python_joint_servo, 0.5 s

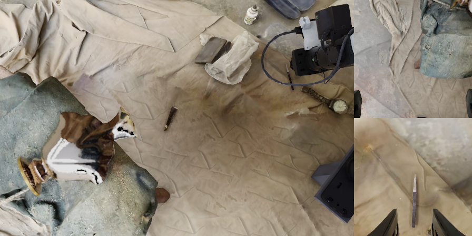R joints -38 115 34 8 -1 -1, 244 -432 87, 26 -16 -95, -60 -80 -2, 33. L joints 14 77 98 -84 6 11, 274 301 494, 46 1 -89, 3 -100 0, 98. Camera 268 41 888, 15 -17 -97, -75 -66 0
right.servo_j([-0.660, 2.005, 0.598, 0.147, -0.025, -0.009])
right.gripper.move(0.033)
left.servo_j([0.243, 1.343, 1.704, -1.466, 0.103, 0.193])
left.gripper.move(0.098)

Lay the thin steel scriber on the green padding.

right.servo_j([-0.663, 2.021, 0.596, 0.082, -0.010, -0.005])
right.gripper.move(0.031)
